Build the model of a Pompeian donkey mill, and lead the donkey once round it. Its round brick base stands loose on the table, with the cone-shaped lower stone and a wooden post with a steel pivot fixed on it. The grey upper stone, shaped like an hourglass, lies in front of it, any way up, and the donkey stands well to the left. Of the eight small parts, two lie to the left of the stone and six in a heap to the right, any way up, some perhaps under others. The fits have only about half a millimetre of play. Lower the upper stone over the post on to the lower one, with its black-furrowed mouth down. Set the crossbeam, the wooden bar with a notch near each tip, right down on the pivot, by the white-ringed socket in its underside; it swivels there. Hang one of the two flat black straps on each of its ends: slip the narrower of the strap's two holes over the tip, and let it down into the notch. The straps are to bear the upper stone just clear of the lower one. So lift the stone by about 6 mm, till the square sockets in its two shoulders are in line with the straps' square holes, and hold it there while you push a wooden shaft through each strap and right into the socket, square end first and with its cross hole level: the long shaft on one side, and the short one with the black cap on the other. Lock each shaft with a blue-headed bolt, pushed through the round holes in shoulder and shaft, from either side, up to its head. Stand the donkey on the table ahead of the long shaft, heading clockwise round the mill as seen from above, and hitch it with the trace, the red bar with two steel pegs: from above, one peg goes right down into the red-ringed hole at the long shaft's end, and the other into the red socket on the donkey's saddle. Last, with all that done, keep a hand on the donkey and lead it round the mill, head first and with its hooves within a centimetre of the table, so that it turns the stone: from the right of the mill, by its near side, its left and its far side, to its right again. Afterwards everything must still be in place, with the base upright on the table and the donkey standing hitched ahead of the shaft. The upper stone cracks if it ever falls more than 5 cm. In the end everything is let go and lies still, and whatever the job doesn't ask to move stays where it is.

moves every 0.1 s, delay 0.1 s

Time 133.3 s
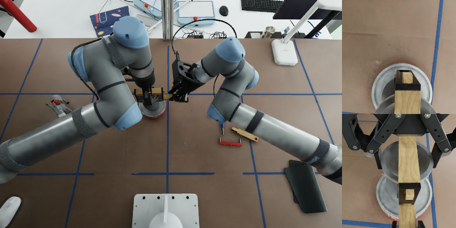C570 R500647327443582494491501600039 L479642325501600500491500600081

R508489501
R519484501501499499481
R531481502501498499481
R548486501502495497481
R562491499502492496490
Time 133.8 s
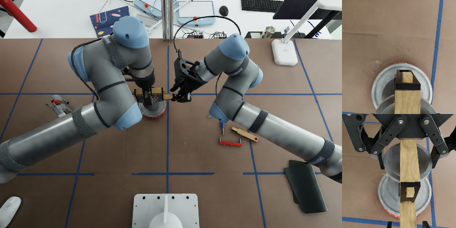C570 R503644327443582494490500599038 L479642325501600500491500600081

R577504496502488494500
R588515494503485493500
R596524492503482492500
R601529491503481492500
R603532491503480492500
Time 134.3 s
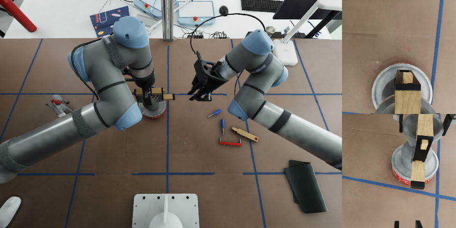C570 R526646325449586489477499597026 L479642325501600500490500600081

R604533490502479492500
R597531491502480493500
R590528491501482494500
R573523493501485495500
R558517495501489496500
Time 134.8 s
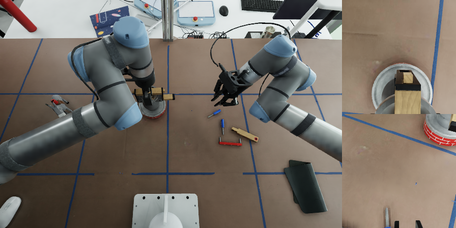C570 R555655323459590482457499590026 L479642325501600500490500600081

R539511497500493498500
R524506498500496499500
R514503499
R509502500
R506501501
